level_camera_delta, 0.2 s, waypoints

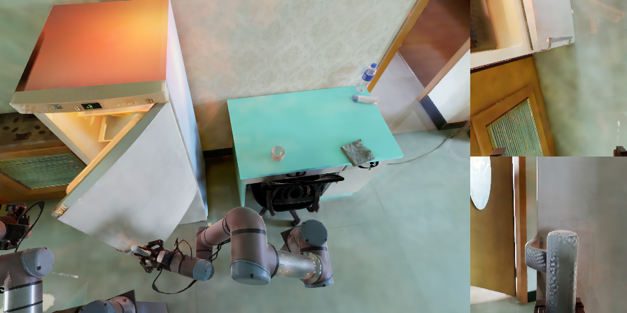R -406 1144 199, -94 20 27, 27 -1 96, 24. L -748 907 256, -23 89 40, -10 39 -92, 87. Camera 1331, 0 86 50, 100 0 0

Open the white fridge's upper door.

R524495492500500501476 L500500500501493497500
